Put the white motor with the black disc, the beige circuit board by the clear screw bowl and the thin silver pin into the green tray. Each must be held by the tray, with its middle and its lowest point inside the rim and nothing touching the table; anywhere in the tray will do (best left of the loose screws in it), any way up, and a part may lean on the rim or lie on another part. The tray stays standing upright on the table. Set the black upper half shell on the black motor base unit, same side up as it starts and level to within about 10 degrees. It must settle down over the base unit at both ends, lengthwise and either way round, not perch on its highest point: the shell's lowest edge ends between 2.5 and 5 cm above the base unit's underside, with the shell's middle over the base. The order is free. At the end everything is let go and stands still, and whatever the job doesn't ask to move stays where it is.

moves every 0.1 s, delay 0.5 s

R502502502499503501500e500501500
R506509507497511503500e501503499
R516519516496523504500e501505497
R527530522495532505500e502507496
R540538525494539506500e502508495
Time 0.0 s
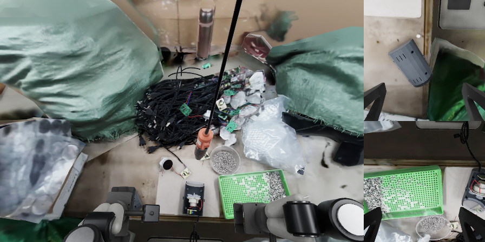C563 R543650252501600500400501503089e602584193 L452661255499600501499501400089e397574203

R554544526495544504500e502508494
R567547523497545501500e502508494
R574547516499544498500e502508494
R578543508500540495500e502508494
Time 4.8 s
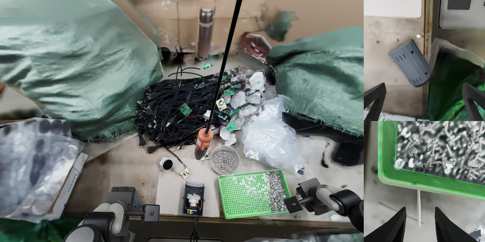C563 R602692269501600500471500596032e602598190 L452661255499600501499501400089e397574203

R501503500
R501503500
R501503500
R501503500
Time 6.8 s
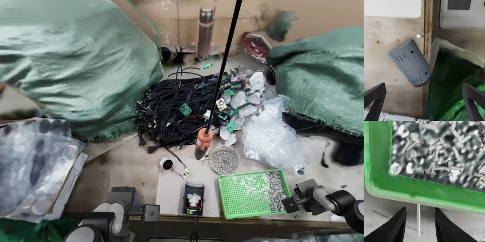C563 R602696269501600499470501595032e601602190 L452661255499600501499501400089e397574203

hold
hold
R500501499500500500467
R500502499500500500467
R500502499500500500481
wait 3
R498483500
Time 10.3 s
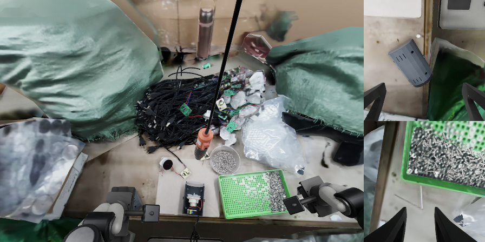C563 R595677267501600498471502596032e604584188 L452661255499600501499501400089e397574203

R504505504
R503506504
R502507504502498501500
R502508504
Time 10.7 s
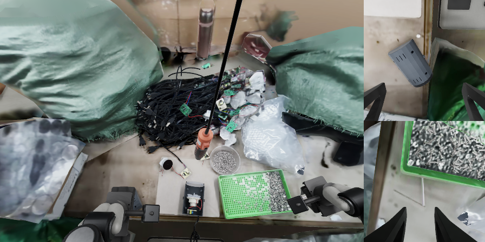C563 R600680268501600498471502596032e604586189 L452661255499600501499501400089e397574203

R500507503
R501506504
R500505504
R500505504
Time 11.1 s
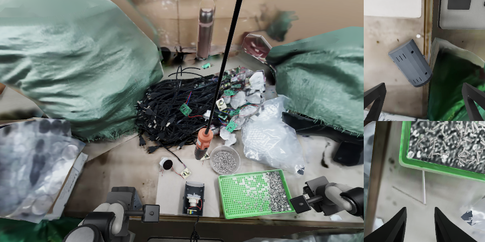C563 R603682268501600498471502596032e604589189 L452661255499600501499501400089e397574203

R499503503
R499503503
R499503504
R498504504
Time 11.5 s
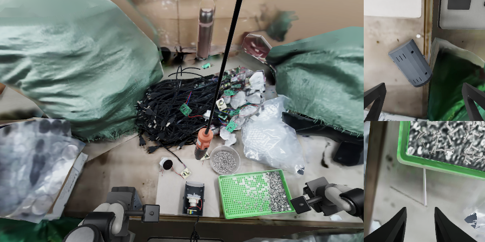C563 R604685268501600498470502595032e603592189 L452661255499600501499501400089e397574203

R497504503
R497504503
R498504503
R498504503
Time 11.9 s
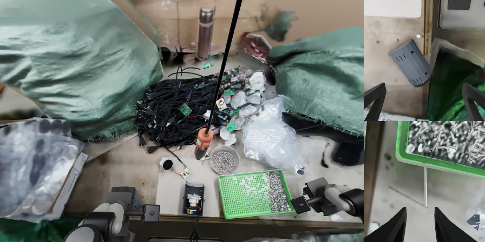C563 R605687268501600499470502595032e603593189 L452661255499600501499501400089e397574203

R498504503
R498504504
R498504504
R497503503
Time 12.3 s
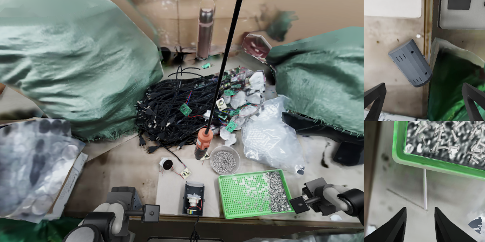C563 R605689268501600498470502595032e603595189 L452661255499600501499501400089e397574203

R497501503
R497499503
R498499503
R498499503
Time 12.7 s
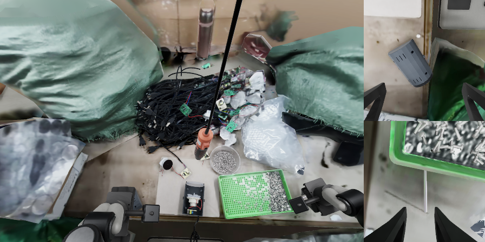C563 R605690269501600499470502595032e603597190 L452661255499600501499501400089e397574203

R498499503
R498499502
R498500502
R499500501
hold
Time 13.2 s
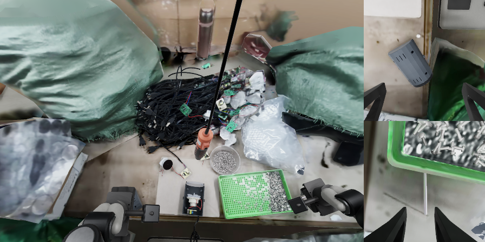C563 R605691269501600499470501595032e603597190 L452661255499600501499501400089e397574203

hold
hold
R499501500500499500500
R498502500
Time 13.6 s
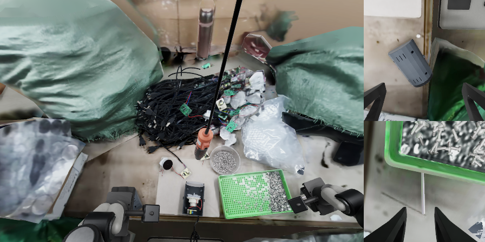C563 R604691269501600500469501595032e602598190 L452661255499600501499501400089e397574203

R497504500
R496504500500499500500
R497503500
R497503500
R497504500500499500500
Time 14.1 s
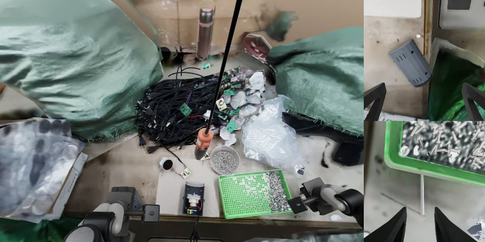C563 R604691269501600500468500595032e602598190 L452661255499600501499501400089e397574203

R496505499
R496505499499499500500
R497504499
R497503499
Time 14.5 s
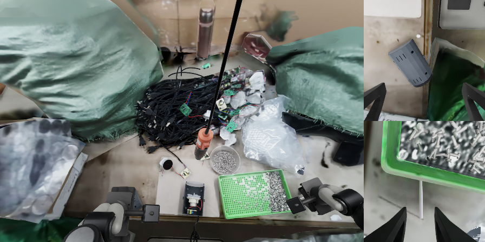C563 R603692269501600500467500595032e602599190 L452661255499600501499501400089e397574203

R498504498499499500500
R498505498
R498505498
R500505498
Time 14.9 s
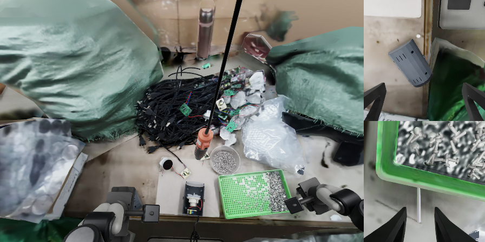C563 R602693270501600500466500594032e602600190 L452661255499600501499501400089e397574203

R500505498
R500506497
R499505497
R500505497
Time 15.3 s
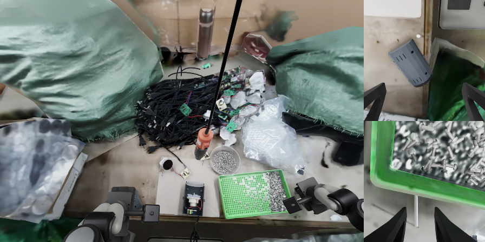C563 R601694270501600501465500594032e602601190 L452661255499600501499501400089e397574203

R500505498
R499506498
R499505498
R500500500
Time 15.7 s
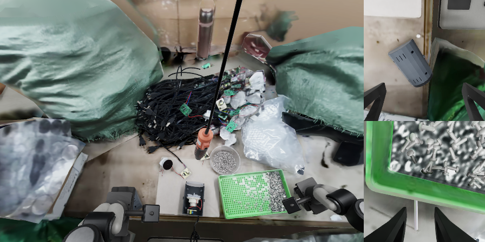C563 R602696270501600500465500594032e601602190 L452661255499600501499501400089e397574203

R500500500
R500500499
R499499498
R500498498
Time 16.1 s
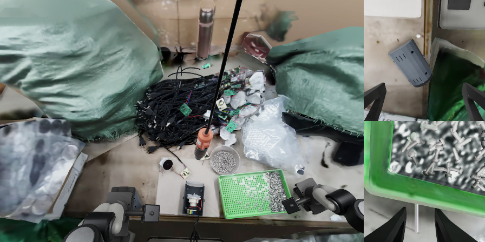C563 R602696270501600500465500594033e601603190 L452661255499600501499501400089e397574203

hold
hold
hold
hold
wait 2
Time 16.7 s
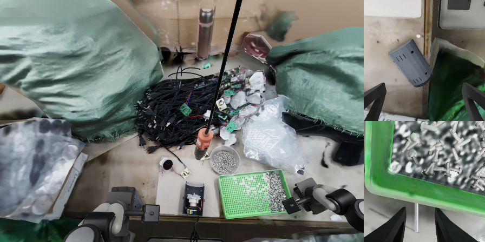C563 R602696270501600500465500594033e601603190 L452661255499600501499501400089e397574203

hold
hold
hold
R500502500
R500503500
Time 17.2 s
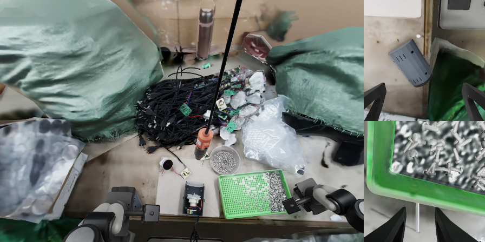C563 R602696270501600500465500594033e601603190 L452661255499600501499501400089e397574203

R500504500
R500503500
R500505500
R501506500
R501505500
R500500500
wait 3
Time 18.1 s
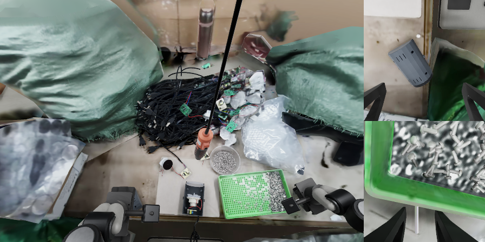C563 R601696270501600499465501594033e601603190 L452661255499600501499501400089e397574203

hold
hold
hold
hold
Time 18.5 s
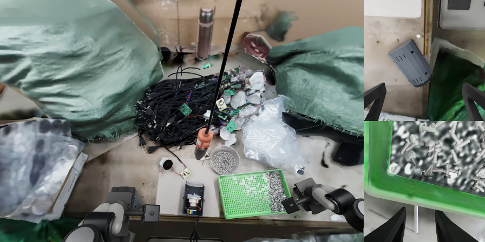C563 R601696270501600500465501594033e601603191 L452661255499600501499501400089e397574203

R500501500500500500467
R500501500500500500467
R500499498500500500481e500502500
R499499498
R499502496
hold
R501499498
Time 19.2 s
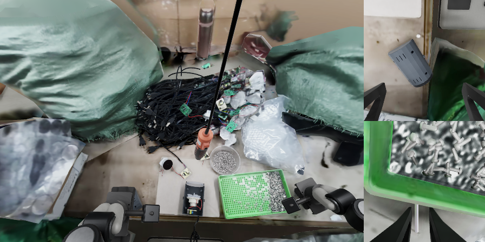C563 R602696270501600500466501594001e601603190 L452661255499600501499501400089e397574203

R500499498
hold
hold
hold
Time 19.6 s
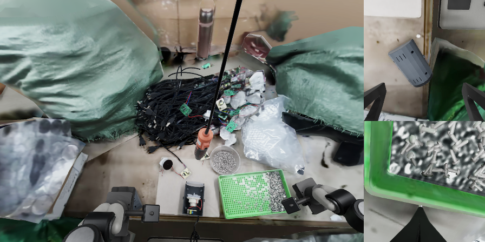C563 R601696270501600500465500594000e601603190 L452661255499600501499501400089e397574203

hold
R500500500
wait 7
R500500500500500500514
R500500500500500500512
R500500500500500500511
hold
hold
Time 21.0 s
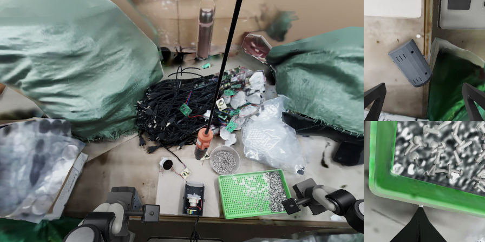C563 R601696269501600500465501594000e601603190 L452661255499600501499501400089e397574203

hold
R500502501
R500504501
R499505501
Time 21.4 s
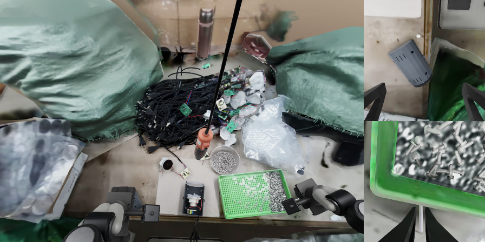C563 R601696269501600499465501594011e601603190 L452661255499600501499501400089e397574203

R500504500
R501503500
R501502500
R501502500
R501502500
hold
R501501500
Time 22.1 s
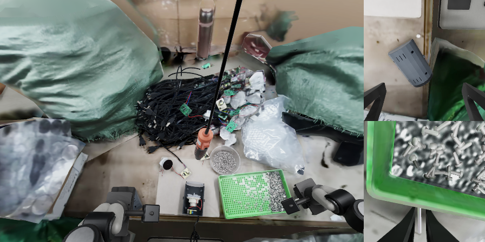C563 R601696269501600499465501594012e601604190 L452661255499600501499501400089e397574203

R500500500
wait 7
R500501500500500500494
R500501500500500500494
hold
hold
hold
hold
R500504500
R500505500
R500505500
